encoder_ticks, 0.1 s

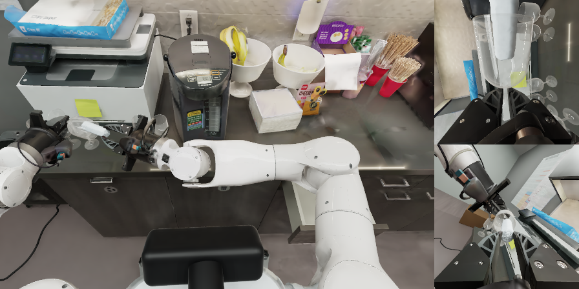R joints -7 -71 -7 -103 47 9 -19, 436 261 250, 43 90 -6, 74 -32 60, 14. L joints 6 16 0 -123 4 10 -12, 481 383 248, 95 -10 -31, -30 9 -95, 7. Camera -5 1 756, 61 -6 -79, -5 -100 4
1965,1245,1970,877,2584,2145,1832,14,2119,2226,2044,647,2096,2167,1914,7

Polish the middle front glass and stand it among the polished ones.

1954,1244,1980,876,2626,2138,1827,0,2119,2238,2044,634,2094,2170,1910,0
